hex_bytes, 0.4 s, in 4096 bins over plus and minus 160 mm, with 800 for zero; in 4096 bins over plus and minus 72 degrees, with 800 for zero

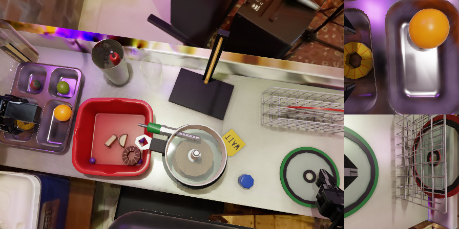R 429 734 -10, 11 69 71, 99 0 -15, 0. L -472 765 168, -2 100 1, -17 1 -99, 70. Camera 802, 0 97 23, 100 0 0

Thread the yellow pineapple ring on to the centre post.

800800800800800800FFF8038009077FE8037FF647
